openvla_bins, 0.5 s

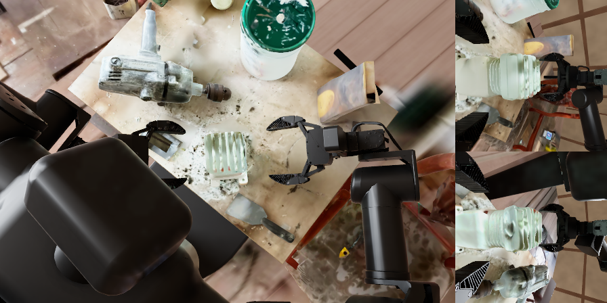R 90 4 815, -90 9 43, -4 -99 13, 105. L -92 11 811, 88 3 47, 4 99 -13, 105. Camera 1017, 0 -13 -99

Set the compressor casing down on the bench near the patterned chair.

77 130 152 129 128 124 255 170 127 154 127 128 122 255
